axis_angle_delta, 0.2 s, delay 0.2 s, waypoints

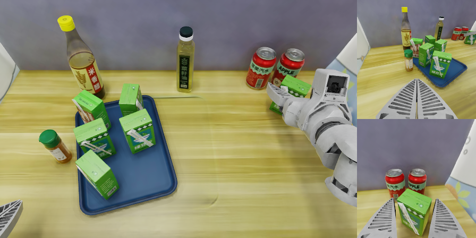R 646 -166 72, 87 -10 -48, -12 -99 0, 102. L 334 414 95, 80 -28 -53, -33 -94 0, 0. Camera 208 121 556, 58 0 -82, 1 -100 0

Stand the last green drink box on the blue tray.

right position: 0.0 0.0 0.0; rotation: -0.53 -0.83 -0.17 0.5; gripper: 7.8
left position: 0.0 0.0 0.0; rotation: 0.70 0.68 -0.22 0.7
